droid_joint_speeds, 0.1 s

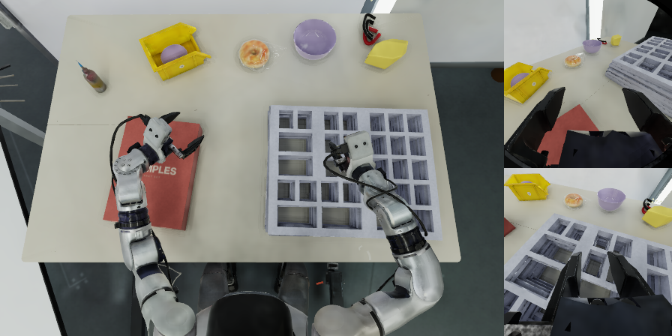R joints -58 -76 37 0 84 37 -3, 411 -203 158, 82 29 -50, 34 -94 2, 36. L joints -56 41 2 27 -16 33 -57, 445 167 166, 69 -67 -28, -70 -71 -3, 82. Camera 149 2 880, 26 1 -97, 1 -100 -1

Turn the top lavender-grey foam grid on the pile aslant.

[-0.25, 0.22, 0.00, 0.21, 0.42, 0.38, -0.84, 0.58, 0.00, 0.00, 0.00, 0.00, 0.00, 0.00, 0.00, 0.00]
